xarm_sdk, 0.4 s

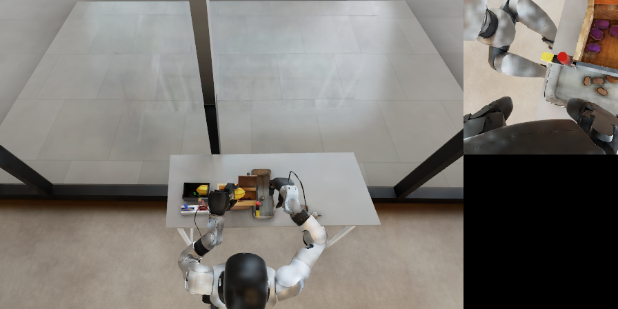R 340 -124 161, -45 27 -85, 88 30 -37, 63, tips -25 61 126, -24 134 118, -53 60 56. L 334 41 225, 65 -55 -53, 60 -6 79, 45, tips 4 56 129, 5 110 133, 42 40 59. Camera -97 22 1204, 53 4 -85, 5 -100 -1
right.set_servo_cartesian([339.9, -123.5, 161.2, -156.6, -21.7, 100.0])
right.set_gripper_position(564)
right.move_thumb(-24.7, 61.0, 126.0)
right.move_index(-24.0, 134.3, 118.2)
right.move_middle(-53.3, 59.9, 56.4)
left.set_servo_cartesian([333.7, 40.9, 224.9, 123.9, 16.9, 60.8])
left.set_gripper_position(409)
left.move_thumb(4.1, 55.5, 128.8)
left.move_index(4.5, 109.6, 133.0)
left.move_middle(42.3, 40.3, 58.5)

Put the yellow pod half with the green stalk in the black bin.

right.set_servo_cartesian([342.5, -216.2, 96.3, -174.4, -11.0, 109.5])
right.set_gripper_position(380)
right.move_thumb(-23.1, 68.6, 125.7)
right.move_index(-22.4, 128.5, 117.9)
left.set_servo_cartesian([374.1, 151.4, 189.6, 150.0, 18.6, 76.7])
left.set_gripper_position(0)
left.move_index(4.6, 109.7, 133.0)
left.move_middle(42.3, 40.3, 58.4)
